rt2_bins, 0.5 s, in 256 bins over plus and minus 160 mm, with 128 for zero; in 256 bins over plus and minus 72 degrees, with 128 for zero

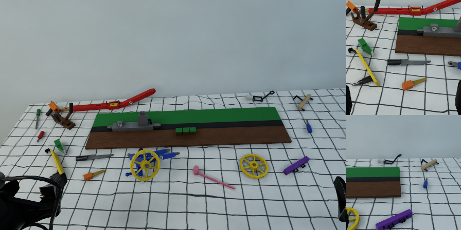R 181 -305 178, 99 -6 -15, -5 -100 5, 100. L 195 298 185, 89 1 -45, 4 -100 5, 83. Camera -9 26 550, 72 3 -70, 0 -100 -5

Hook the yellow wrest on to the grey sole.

0 128 128 128 128 128 128 0 226 167 117 122 173 153 116
